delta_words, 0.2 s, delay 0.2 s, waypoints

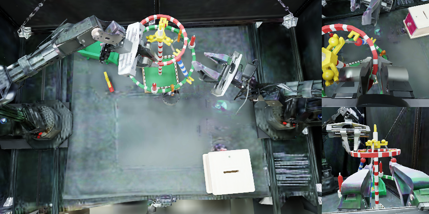R 140 745 308, -85 -34 40, 44 -4 90, 28. L -13 718 290, 61 78 -9, -16 1 -99, 8. Camera 1052, 0 98 21, 100 0 0

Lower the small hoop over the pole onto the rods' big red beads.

R right 1 tipaway 0 open 1 L down 12 away 1 tipaway 0 close 8
